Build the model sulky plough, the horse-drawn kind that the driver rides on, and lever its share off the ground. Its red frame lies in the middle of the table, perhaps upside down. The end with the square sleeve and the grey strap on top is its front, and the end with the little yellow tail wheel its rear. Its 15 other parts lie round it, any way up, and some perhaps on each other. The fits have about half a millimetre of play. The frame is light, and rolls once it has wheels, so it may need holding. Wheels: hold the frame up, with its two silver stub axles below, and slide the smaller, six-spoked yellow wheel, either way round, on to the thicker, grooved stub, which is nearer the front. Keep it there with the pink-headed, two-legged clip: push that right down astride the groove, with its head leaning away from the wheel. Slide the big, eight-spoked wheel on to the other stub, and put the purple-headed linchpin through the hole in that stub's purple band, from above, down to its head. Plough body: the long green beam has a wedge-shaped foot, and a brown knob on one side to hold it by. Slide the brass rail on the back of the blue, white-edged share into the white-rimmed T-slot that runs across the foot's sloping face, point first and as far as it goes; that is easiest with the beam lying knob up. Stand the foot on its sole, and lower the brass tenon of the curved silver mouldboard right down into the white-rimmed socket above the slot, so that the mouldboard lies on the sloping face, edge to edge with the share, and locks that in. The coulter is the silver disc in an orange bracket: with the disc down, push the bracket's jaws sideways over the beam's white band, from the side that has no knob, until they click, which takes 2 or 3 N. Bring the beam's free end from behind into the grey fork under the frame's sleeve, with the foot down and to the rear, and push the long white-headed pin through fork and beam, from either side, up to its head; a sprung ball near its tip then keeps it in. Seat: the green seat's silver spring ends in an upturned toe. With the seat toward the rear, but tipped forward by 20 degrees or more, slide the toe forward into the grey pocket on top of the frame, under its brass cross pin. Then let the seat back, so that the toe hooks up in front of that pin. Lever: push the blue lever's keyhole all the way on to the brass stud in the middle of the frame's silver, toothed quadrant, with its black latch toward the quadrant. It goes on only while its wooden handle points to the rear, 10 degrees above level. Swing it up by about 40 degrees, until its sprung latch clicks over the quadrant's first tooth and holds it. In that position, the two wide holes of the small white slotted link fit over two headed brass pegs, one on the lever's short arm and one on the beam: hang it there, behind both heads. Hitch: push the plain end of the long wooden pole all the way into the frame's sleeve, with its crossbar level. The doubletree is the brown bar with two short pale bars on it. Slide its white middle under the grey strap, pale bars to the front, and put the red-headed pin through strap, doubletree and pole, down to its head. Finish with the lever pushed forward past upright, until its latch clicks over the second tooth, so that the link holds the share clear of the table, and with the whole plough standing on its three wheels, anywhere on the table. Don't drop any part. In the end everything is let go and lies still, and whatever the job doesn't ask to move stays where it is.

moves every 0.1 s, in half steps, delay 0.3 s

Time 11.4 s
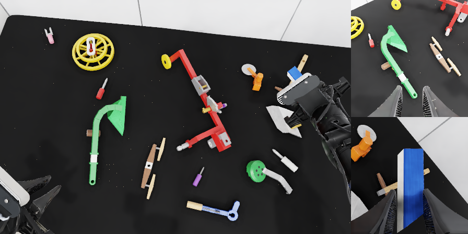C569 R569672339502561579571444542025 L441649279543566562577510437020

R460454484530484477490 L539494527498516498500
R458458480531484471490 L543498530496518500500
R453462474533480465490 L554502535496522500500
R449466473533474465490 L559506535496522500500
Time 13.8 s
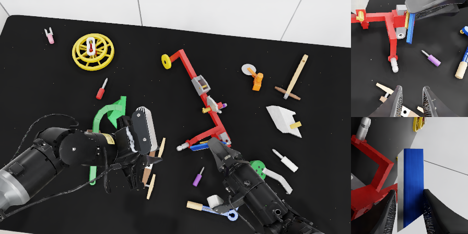C569 R515675306447526581464407507025 L486669298562577515524500403020

R477494492512490499490 L520510504500504498500
R477492492512490499490 L520510504
R479492494512492499490 L520508504498504498500
R482490496510494501490 L516506504
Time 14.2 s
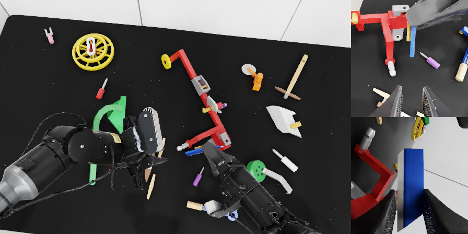C569 R512676304443526578460408501025 L489671298562578513521499402020

R488488499508496501490 L514502505
R492486503506498503490 L510502501
R492486505507498505490 L508502501
R494488505507498505490 L508502501
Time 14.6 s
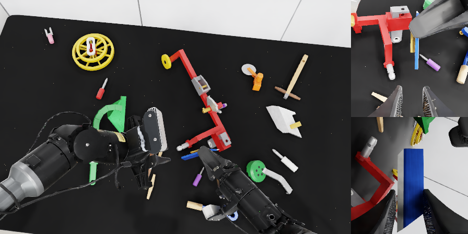C569 R510677302441525577457410497025 L491672298562578512520499402020

R494486505507498505490 L508502499
R494488505504500504490 L508500499
R496492504 L506500499
R498494504
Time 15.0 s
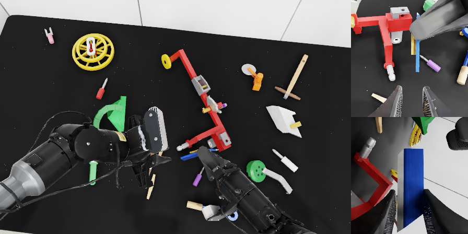C569 R509677302440524576457410495025 L491672299562577511520498402020

R498496504
R498496504
R498496502
R498496502
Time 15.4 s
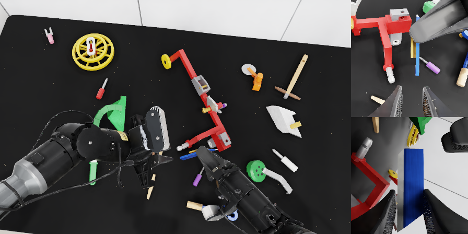C569 R509676302440523576458409494026 L492673299563577511520498402020

hold
hold
hold
hold
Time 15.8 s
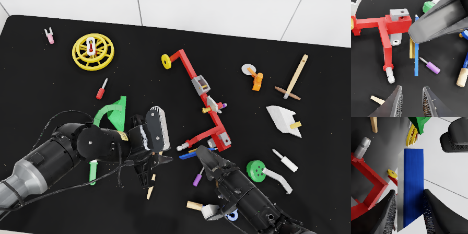C569 R509676302440523577458409494026 L492673299563577511520498402020

L512512499
L522522498502502500500
L526526502
L518518504
L514516505
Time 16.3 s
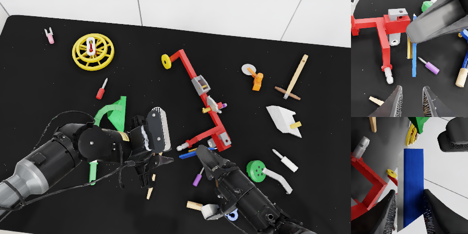C569 R509676302440522577459409494026 L492673298563577510519498402020

L513516505
L513516507
L509514505
L509512507
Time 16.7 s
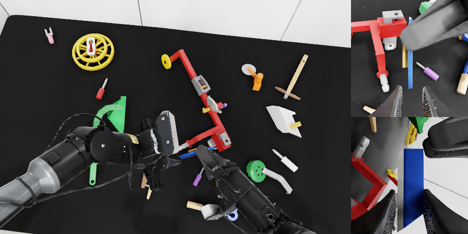C569 R509676302440522577459409494026 L497677298563577510518498402020

L509512507
L511514507
L507510507
L503504506
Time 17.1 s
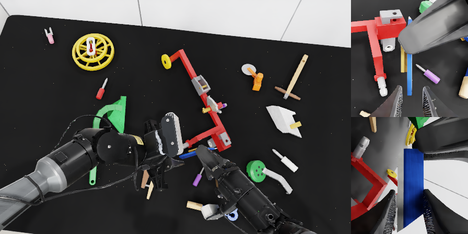C569 R509676302440522577459409494026 L499679298563577509518498402020

L501500506
L501500506
L501500506
L499500506
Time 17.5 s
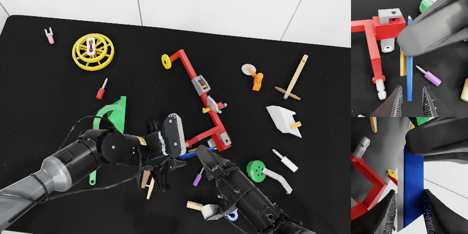C569 R509676302440523577458409494026 L500680298563577509518497402020

L498500504
hold
hold
hold
L498502498500500500481
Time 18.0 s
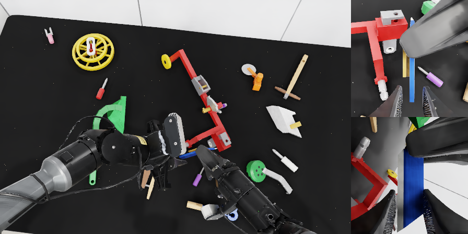C569 R509676302440523577458409494026 L500680299563577511518499402020

L500502498500500500481
L498502498500500500494
hold
hold
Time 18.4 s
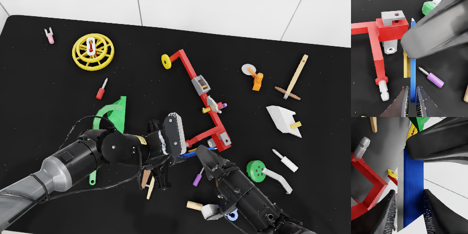C569 R509676302440523577458409494026 L500680299563577511518499402005

hold
hold
hold
hold
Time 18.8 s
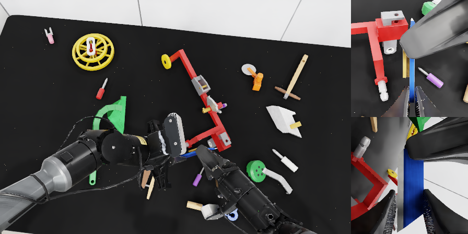C569 R509676302440523577458409494026 L500680299563577511519498402004

hold
R500500500500500502514
R502500500500500502512
R500500500500500502509
L502496504
L502496504
L502496504
L502496504
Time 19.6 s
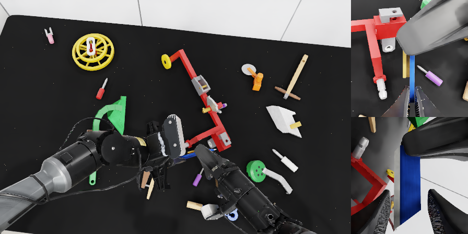C569 R509675302440522577459409494037 L499681298563577510518499402004

R502504500 L502496504
R507502491 L502496504
R512500483 L502496502
R518498478
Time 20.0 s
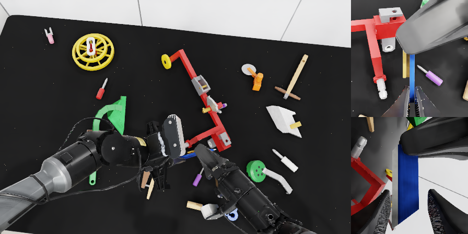C569 R509675302440521577460409494037 L499681298563577510518499402004

R518494478
R516494480
R514494481
R514494483
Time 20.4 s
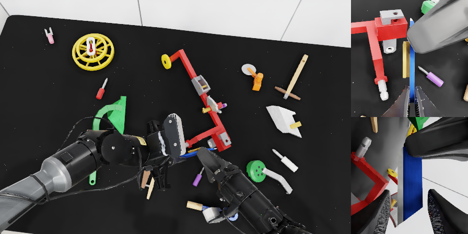C569 R510675301440522577459409494037 L500681299563577511518499402004

R514494483
R513496485
R509498487
R505500491
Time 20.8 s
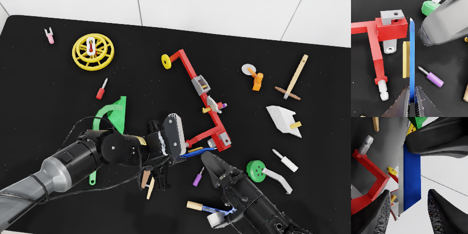C569 R512674298440522577459409494037 L500680299563577511518499402004

R503500494
R504500496
R504502496
R504502496
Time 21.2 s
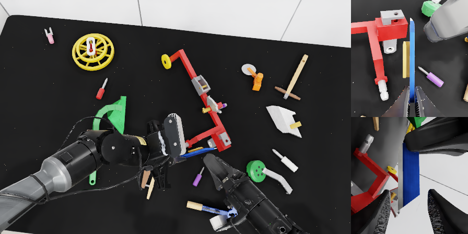C569 R513674297440521577459409493037 L500680299563577511518499402004

R502502496
hold
hold
hold
hold
